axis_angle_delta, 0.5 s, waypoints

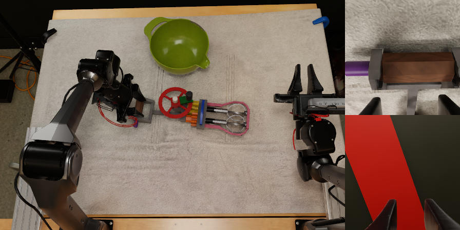R 374 -254 227, 96 -2 26, -2 -100 0, 22. L 358 176 53, -4 -47 -88, 100 -9 0, 45. Camera -33 17 968, 37 6 -93, 0 -100 -7

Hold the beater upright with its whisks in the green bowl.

right position: 0.1 0.1 0.0; rotation: 0.09 -0.39 -0.92 0.3; gripper: 2.1
left rotation: 0.45 -0.56 -0.70 0.5; gripper: 9.0
